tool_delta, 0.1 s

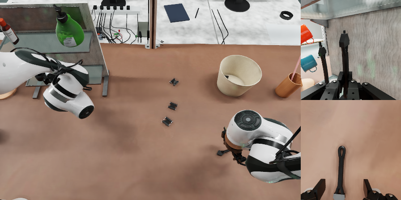R 367 847 255, 23 97 4, 34 -4 -94, 72. L -471 688 609, -64 10 76, 76 5 64, 12. Camera 887, 0 85 53, 100 -1 0

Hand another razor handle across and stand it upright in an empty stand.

R493489513502501503499 L496503515502500495488
